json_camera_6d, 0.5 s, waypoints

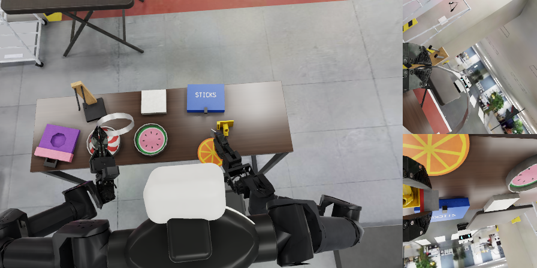R 59 13 1230, -41 -67 62, 4 -69 -72, 39. L -391 -19 1134, -21 -95 23, 82 -4 57, 3. Camera 1269, -1 -30 -95
{"right": {"position": [0.059, 0.013, 1.230], "rotation": [-0.912, 0.269, -0.309, 0.041, -0.690, -0.723], "gripper": 0.039}, "left": {"position": [-0.391, -0.019, 1.134], "rotation": [0.529, -0.306, -0.792, 0.823, -0.042, 0.566], "gripper": 0.003}}

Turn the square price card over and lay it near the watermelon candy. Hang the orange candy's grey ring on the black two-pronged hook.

{"right": {"position": [0.027, 0.005, 1.241], "rotation": [-0.861, 0.509, -0.004, -0.310, -0.531, -0.788], "gripper": 0.000}, "left": {"position": [-0.495, -0.036, 1.140], "rotation": [0.544, -0.232, -0.807, 0.806, -0.125, 0.579], "gripper": 0.000}}
